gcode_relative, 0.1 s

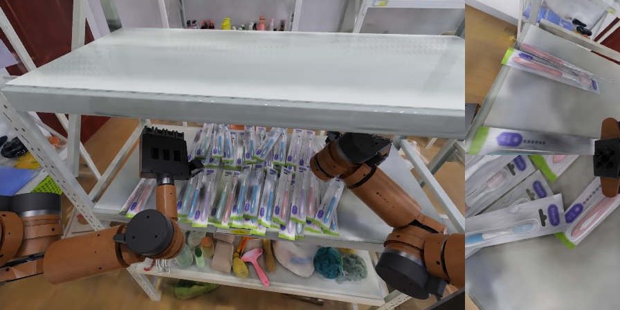R 648 -497 18, 0 5 -100, 6 100 5, 47, tips -95 -76 147, -101 -121 151, -77 -139 150, -37 -90 44, -18 -109 36. L 660 154 92, 40 28 -87, 65 59 48, 51, tips -97 74 149, -105 127 149, -80 144 148, -36 90 43, -18 109 35. Base. Head -6 42. Camera 94 -6 605, 74 -7 -67, -10 -99 -1

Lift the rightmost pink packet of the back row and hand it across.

T1 G91 G1 X3.2 Y-4.7 Z-0.3 A0.0 B0.0 C0.0 S45.8
T2 G91 G1 X0.0 Y0.0 Z0.0 A0.0 B0.0 C0.0 S50.6
